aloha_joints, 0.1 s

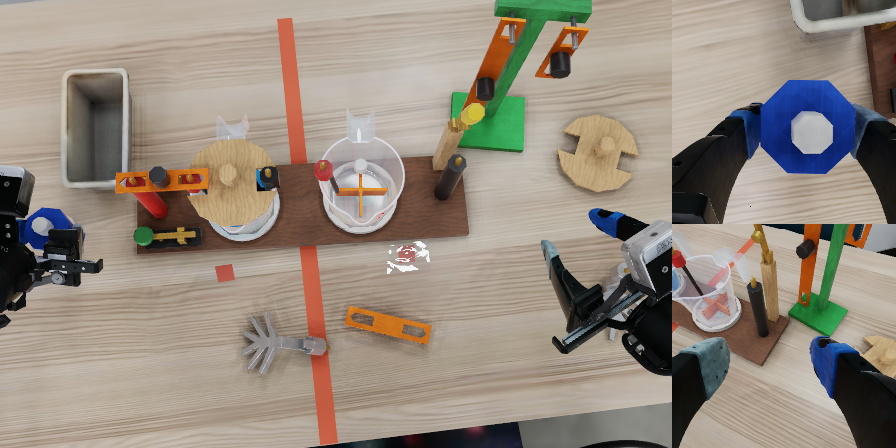R joints -30 90 -35 103 68 -4 39, 246 -253 192, 84 36 -40, 40 -92 1, 48. L joints -16 -39 20 64 -40 -15 38, 356 264 71, 54 -16 -82, -25 -97 2, 44. Camera 132 -15 817, 24 -4 -97, -15 -99 0
[-0.288, -0.679, 0.342, 1.117, -0.694, -0.265, 0.667, 0.47, -0.523, 1.564, -0.603, 1.801, 1.193, -0.070, 0.688, 0.51]

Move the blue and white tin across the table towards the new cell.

[-0.133, -0.712, 0.324, 1.423, -0.708, -0.125, 0.758, 0.00, -0.523, 1.564, -0.603, 1.801, 1.194, -0.070, 0.688, 0.54]
